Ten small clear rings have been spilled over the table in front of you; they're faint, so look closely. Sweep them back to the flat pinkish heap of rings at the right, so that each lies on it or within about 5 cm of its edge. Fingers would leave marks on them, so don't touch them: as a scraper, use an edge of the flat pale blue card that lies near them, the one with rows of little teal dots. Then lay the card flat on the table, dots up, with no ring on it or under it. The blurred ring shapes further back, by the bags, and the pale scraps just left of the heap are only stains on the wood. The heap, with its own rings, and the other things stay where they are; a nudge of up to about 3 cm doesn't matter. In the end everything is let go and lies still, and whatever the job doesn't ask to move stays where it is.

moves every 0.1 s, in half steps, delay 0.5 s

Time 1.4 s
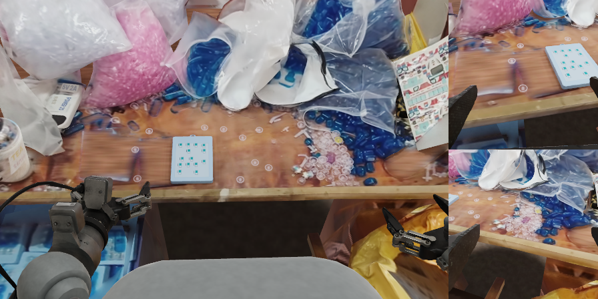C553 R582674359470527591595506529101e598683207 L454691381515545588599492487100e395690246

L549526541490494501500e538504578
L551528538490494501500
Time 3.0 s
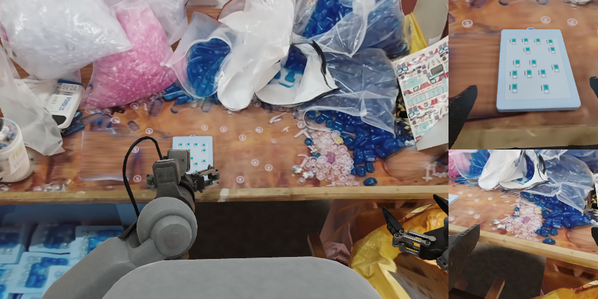C553 R582674359470527591595506529101e598683207 L481709401505560580600490501100e409690289

Le490490507
Le490490507
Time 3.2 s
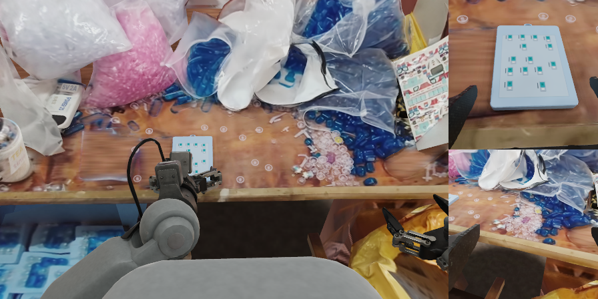C553 R582674359470527591595506529101e598683207 L483710401505560580599490501100e409689290

hold
hold
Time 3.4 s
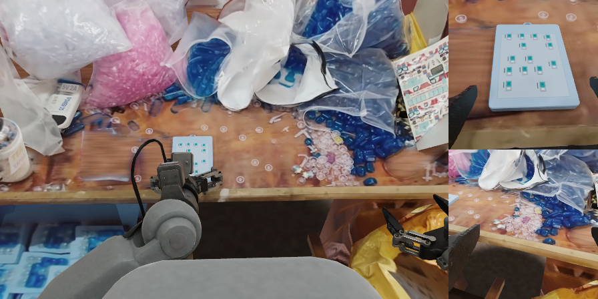C553 R582674359470527591595506529101e598683207 L483711401505560580600490501100e408688291

hold
hold
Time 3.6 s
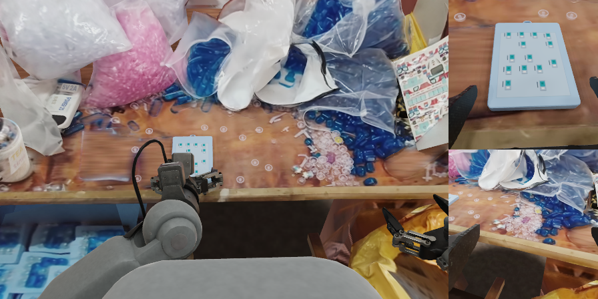C553 R582674359470527591595506529101e598683207 L483712401505561579600490501100e408688292

L498510502
L494516504
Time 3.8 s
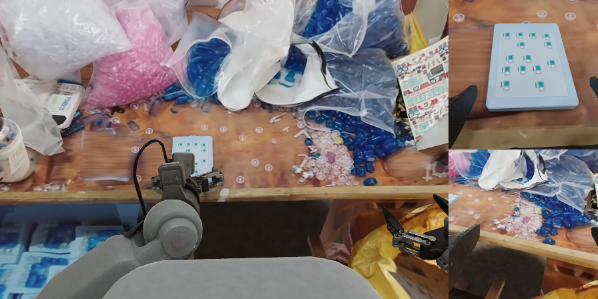C553 R582674359470527591595506529101e598683207 L483712402505560580600490501100e407687292

L494520504
L498520500e486488503
L508514497e493488509
L514506501
